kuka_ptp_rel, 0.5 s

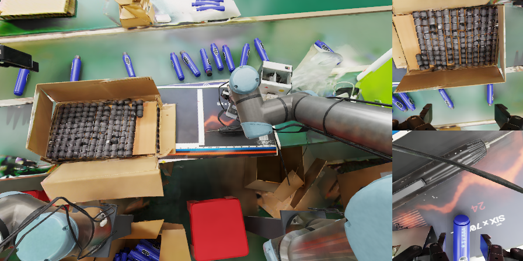R joints 108 -76 123 -154 -105 39, 497 -159 81, 35 -16 -92, 41 91 0, 53. L joints 72 -125 112 -103 -81 -16, 378 441 412, 45 2 -89, 0 100 2, 87. Camera 70 8 758, 40 1 -92, 2 -100 0

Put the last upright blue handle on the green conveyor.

R: PTP_REL {A1 -1.44, A2 6.22, A3 -0.03, A4 -6.43, A5 0.75, A6 -2.39}
R: GRIP(52.7)
